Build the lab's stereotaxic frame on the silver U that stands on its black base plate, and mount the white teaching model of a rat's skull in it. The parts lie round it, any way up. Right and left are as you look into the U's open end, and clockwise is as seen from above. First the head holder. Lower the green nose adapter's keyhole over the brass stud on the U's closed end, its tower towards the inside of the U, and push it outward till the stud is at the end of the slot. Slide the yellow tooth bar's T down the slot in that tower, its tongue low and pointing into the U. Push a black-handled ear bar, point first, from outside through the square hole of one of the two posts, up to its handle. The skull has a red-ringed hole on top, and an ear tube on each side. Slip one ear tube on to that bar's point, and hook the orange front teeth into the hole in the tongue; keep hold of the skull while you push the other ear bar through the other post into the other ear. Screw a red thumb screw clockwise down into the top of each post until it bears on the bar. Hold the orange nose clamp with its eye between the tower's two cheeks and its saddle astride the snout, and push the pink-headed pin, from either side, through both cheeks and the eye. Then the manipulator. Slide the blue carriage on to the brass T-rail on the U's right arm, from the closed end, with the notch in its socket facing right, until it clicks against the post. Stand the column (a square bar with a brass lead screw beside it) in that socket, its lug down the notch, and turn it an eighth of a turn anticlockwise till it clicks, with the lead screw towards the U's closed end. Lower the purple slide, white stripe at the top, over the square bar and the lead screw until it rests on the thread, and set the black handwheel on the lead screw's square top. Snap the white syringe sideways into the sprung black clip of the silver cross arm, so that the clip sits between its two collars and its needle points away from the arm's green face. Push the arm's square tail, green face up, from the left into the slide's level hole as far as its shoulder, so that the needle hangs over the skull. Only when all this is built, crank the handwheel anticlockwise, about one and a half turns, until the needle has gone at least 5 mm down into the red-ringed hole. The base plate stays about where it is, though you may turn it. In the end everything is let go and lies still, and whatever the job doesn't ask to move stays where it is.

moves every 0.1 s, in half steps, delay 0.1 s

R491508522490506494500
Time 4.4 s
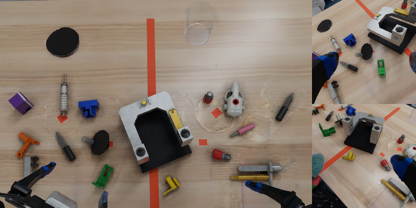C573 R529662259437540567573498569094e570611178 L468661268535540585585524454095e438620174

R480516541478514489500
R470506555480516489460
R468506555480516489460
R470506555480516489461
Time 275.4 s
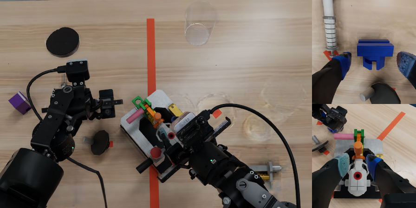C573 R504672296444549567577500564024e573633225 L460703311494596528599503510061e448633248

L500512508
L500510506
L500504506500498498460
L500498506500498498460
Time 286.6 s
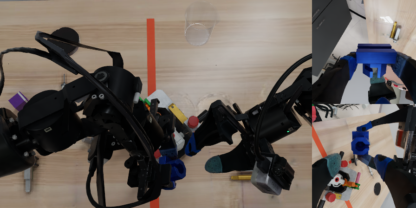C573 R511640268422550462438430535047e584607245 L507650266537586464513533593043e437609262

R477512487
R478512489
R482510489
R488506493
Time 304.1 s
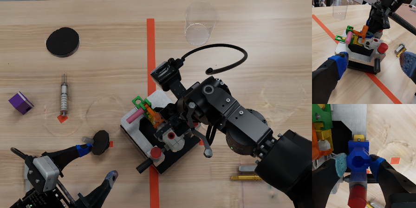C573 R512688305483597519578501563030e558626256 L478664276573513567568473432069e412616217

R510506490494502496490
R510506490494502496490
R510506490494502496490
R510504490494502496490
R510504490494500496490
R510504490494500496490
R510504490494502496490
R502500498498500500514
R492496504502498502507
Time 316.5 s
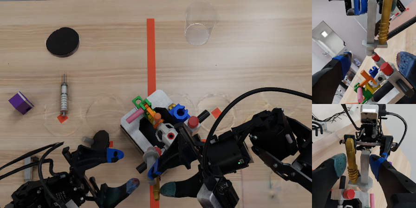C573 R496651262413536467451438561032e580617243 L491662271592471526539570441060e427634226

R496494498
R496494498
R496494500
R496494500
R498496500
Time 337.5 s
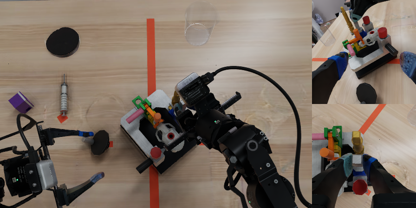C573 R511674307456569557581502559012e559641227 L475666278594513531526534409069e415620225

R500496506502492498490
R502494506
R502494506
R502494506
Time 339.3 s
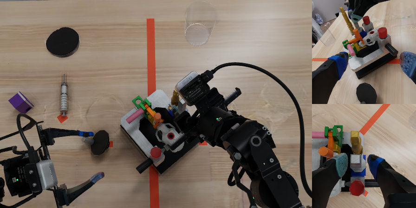C573 R511673307454569556578501563028e560640228 L475666278594513531526534409069e415620225

R517476477498502500500
R521470473
R515470471
R516466461501500514500 L488504507494486500500
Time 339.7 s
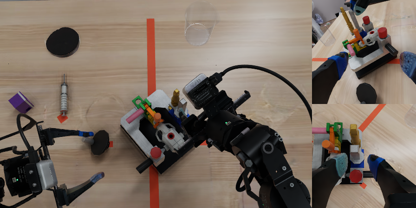C573 R515669304455570556578500562029e563639224 L475666278594513531526534409069e415620224

R514460453505498528500 L477508517488472499500
R516460449505498530540 L473512515486466499481
R516458447505500530540 L469512517486466499481
R516456447507500532527 L471512515486466497488
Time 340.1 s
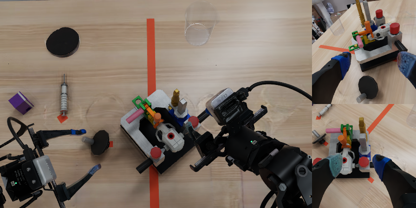C573 R518661296444559558577512562052e570636214 L472668281587514548543526414057e414620222

R516458447507500530508 L471510517486466497500
R518460447505500530500 L471512515484466499500
R516460447505498530500 L469510517486466499500
R512478466503500518500 L471510515486466497500
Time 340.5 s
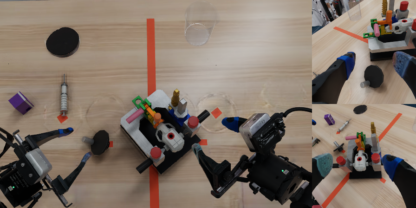C573 R522651286432541561573526563069e574629201 L465670286572519566564517425050e413619218

R503496486 L471512515486466497500
R496500494 L471512515486466497500
R496498496e510490502 L471510517484466497500
R496500496e512490503 L471510517484466497500
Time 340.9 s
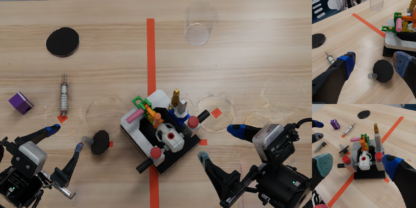C573 R523649284431537562572528563069e574627197 L459672290554525581582509443050e413618216

R496502494 L471508517486466497500
R496502496 L473510515486466497500
R496500498 L475510515486466497500
L473510515486466497500
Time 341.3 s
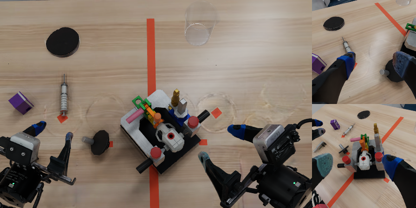C573 R523649284431537562572528564069e575626197 L451674294532533589594504465050e413619214

L475508517486466495500e512520491
Re512492507 L475510517486466495500e514524491
Re512490507 L475510515486466493500
L475510515486466495500
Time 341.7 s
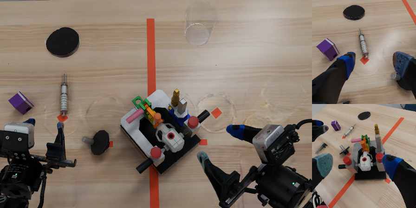C573 R523649284431536562572529563069e576625198 L445676298510541590599500489050e415622214

L473508519486466495500
L475506521488466495500
L473506521488464497500
R498498500 L475508521488464495500
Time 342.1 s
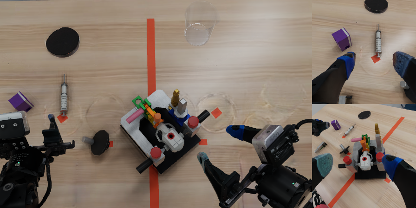C573 R523649283431537562572529563069e576625198 L439679300488551585599498515050e418626215

L473508521488464495500
L471508521486466495500e556552503
L471508521486466495500e588572492
L467516511486460493500
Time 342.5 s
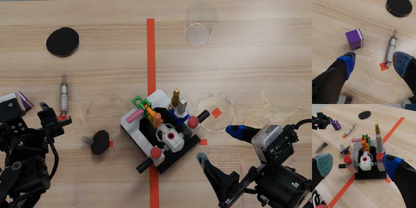C573 R522649283431537562572529564069e577624198 L433679305469558576592499538050e427634219

L472522507484460491500
Re508494506 L473514513486466493500
Re510492506 L477508515490472496500
L481510511492478496500
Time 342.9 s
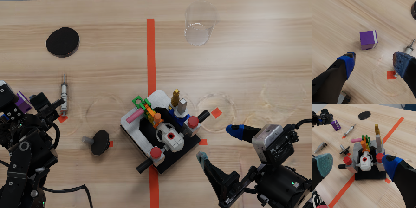C573 R523649284431537562572529563069e577624198 L427683307454566560580502560050e442643222

L490512508496486496500
L492512508498494498500
L494512508498496500500e533504514
L494510510e539506514
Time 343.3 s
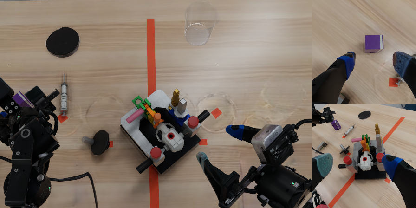C573 R522649283431537562572529564069e578624198 L423685309450568554575503566050e447644226

L500514506498496496500
R500500500 L496510502
L498502504
hold
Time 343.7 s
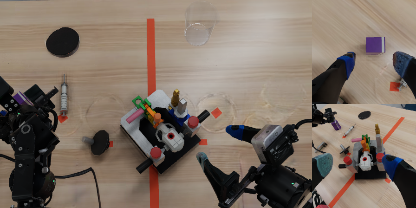C573 R522649283431537562572529563069e578623199 L423687309449569552573503568050e452644228

hold
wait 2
L500512510
L497520516500498500500
L500518510
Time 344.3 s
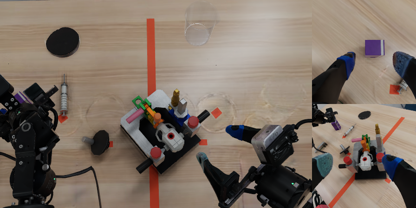C573 R522649283431537562572529563069e578623199 L422688311448568552573504568050e452644230

L500516508
L498516508e517498513
L496516506e517498513
L500510502
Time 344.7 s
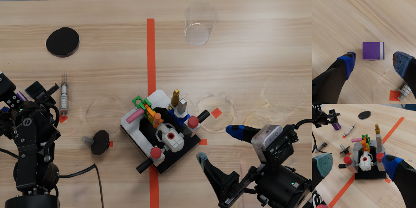C573 R522649283431537562572529563069e578623199 L422691313449568552573503568050e454643233

L496508504
L496510506
L496512508
L494512506
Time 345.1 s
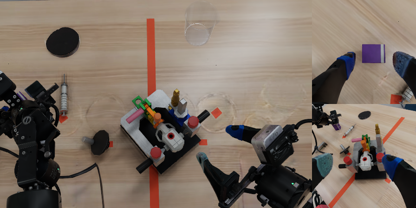C573 R522649283431537562572529563069e578623199 L421693314448568552573504568050e455643234

L498506502500500498460
L498502500500500498460
L498500500500500500463
L500502498500500500469
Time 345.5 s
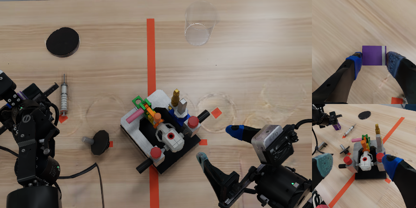C573 R522649283431537562572529563069e578623199 L420694314448568552573503568032e455642236

L500500500500500500469
L498500500500500500469
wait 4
R488502503500486498500 L514474495500504494490
R476502507500476494500 L528448491501510488490
R484502509500482492500 L522450497502508492490
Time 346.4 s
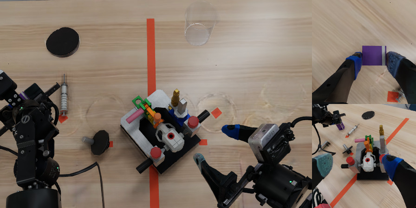C573 R520649283427537558568528568069e579624201 L424692314454571552575500567032e455643234

R482500509500482494474 L528460491505512488490
R476502509500476492474 L551470482501518478490
R482500509502482494485 L539478486501514486490
R482500509502482494500e510498542 L539474490503514486490
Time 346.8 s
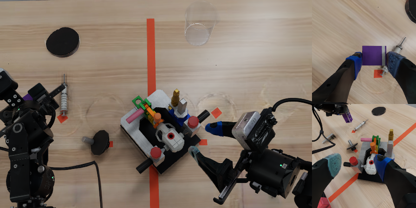C573 R515649285421540547559525577045e580625209 L431685311467575557580490560032e454644228

R476504509500476492500e508498554 L555470482503520478490
R486502509500482494500 L539476486503514484490
R484502509500482494500 L537476486503514484490
R478504509500476492500 L553472482501518478490
